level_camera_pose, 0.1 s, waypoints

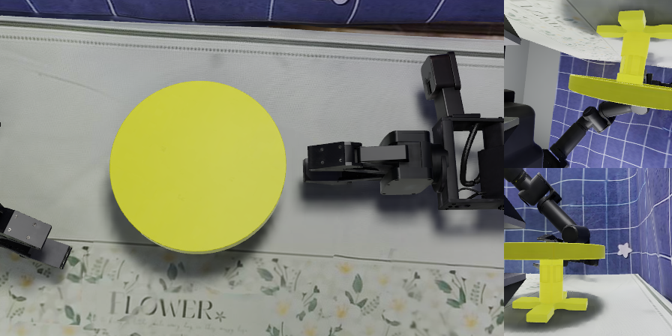R 72 742 198, -100 -1 -1, -1 100 0, 45. L -214 739 106, 95 -6 -31, -2 -99 14, 69. Camera 840, 0 97 25, 100 0 0
R518685299400499499499600500045 L446685277595494469498401514069

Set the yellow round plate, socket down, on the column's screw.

R520686299400498499498600500046 L446685277595494469498401514070
